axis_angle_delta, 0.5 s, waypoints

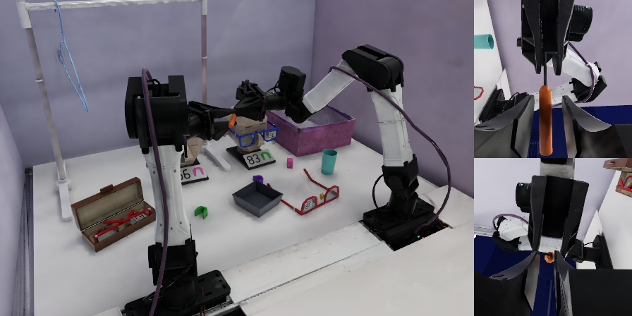R 348 5 253, 8 99 8, 12 7 -99, 13. L 316 45 252, 33 -94 6, 0 6 100, 31. Camera -466 417 610, 78 -39 -49, -45 -89 1

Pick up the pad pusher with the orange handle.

right position: 0.1 0.0 0.0; rotation: 0.40 0.91 -0.13 0.3; gripper: 0.0
left position: 0.5 -0.2 -0.4; rotation: 0.42 0.13 0.90 1.5; gripper: 3.2
